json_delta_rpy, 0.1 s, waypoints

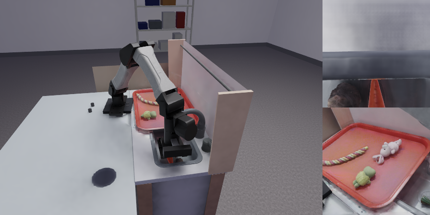R 247 -331 -40, 0 -13 -99, -99 -11 1, 45. Camera 193 -913 524, 3 86 -51, 100 -4 0

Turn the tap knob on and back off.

{"arm": {"position": {"x": -0.4, "y": -10.0, "z": 60.0}, "rotation": {"roll": -0.1, "pitch": 0.0, "yaw": 0.2}}}
